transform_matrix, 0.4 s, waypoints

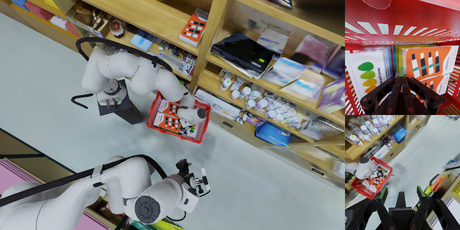R 348 -354 40, 48 0 -88, 1 -100 1, 90. L 424 -45 -503, -31 4 -95, -80 54 28, 0. Camera 287 -230 782, 6 22 -97, 96 -27 0
right matrix: 0.877 0.009 0.481 0.348 0.012 -1.000 -0.002 -0.354 0.481 0.007 -0.877 0.040; gripper: 0.090
left matrix: -0.520 -0.797 -0.307 0.424 -0.844 0.536 0.039 -0.045 0.134 0.279 -0.951 -0.503; gripper: 0.000

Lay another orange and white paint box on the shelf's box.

right gripper: 0.091
left matrix: -0.521 -0.797 -0.305 0.412 -0.843 0.536 0.041 -0.040 0.131 0.278 -0.952 -0.504
